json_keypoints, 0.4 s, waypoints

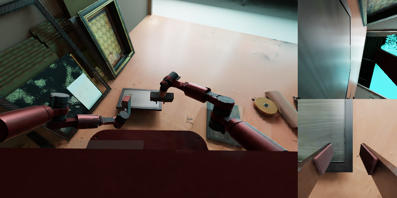R 616 -95 99, 23 -1 -97, -5 -100 0, 50. L 644 144 81, 90 -13 -41, 41 -6 91, 92. Base. Camera 95 0 908, 56 -1 -83, 1 -100 1
{"right": {"points": [588.7, -94.2, 216.4, 617.5, -60.2, 99.5, 614.0, -130.3, 99.4]}, "left": {"points": [536.0, 159.4, 130.8, 667.0, 140.2, 132.3, 621.4, 147.2, 30.3]}, "base": [0.0, 0.0, 0.000]}

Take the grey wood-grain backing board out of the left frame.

{"right": {"points": [587.1, -94.5, 226.1, 615.9, -60.5, 109.3, 612.4, -130.8, 109.2]}, "left": {"points": [536.7, 160.1, 132.8, 667.7, 140.6, 134.8, 622.5, 147.8, 32.6]}}
